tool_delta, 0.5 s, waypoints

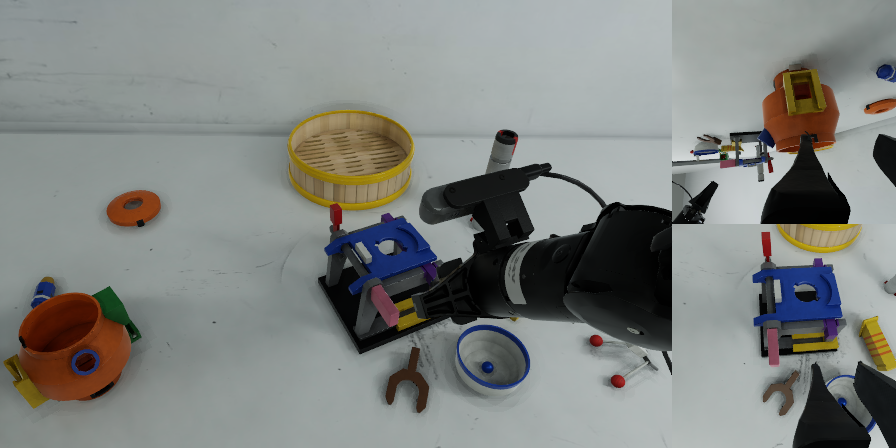R 125 366 316, -21 77 61, 93 -3 35, 32. L -354 394 250, 49 66 56, -66 -14 74, 53. Camera 515, 1 67 74, 100 -1 0

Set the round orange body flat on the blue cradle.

R500500500500500500501 L536480510510495486501
